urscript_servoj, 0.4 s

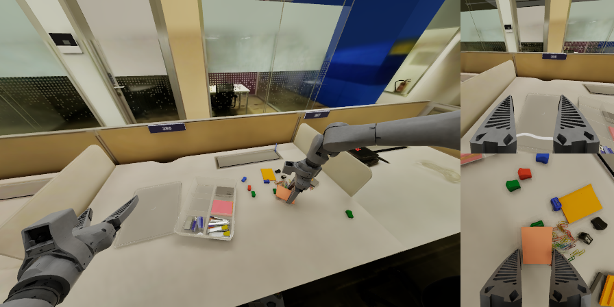R joints 55 -62 -131 -107 52 -48 32, 465 -296 22, 4 10 -99, 92 -40 -1, 83. L joints 146 4 -26 -168 -34 5 18, 285 411 234, 86 32 -39, 35 -94 0, 119. Base. Camera 56 27 631, 78 0 -62, 0 -100 0
servoj([0.9547, -1.0834, -2.2940, -1.8718, 0.9051, -0.8433, 0.5536]) # right
rq_move(78) # right
servoj([2.5418, 0.0682, -0.4612, -2.9246, -0.5998, 0.0910, 0.3172]) # left
rq_move(2) # left
set_base([0.000, 0.000, 0.0000])

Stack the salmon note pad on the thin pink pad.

servoj([0.9464, -1.0788, -2.2925, -1.8650, 0.9058, -0.8389, 0.5499]) # right
rq_move(75) # right
set_base([0.000, 0.000, -0.0005])
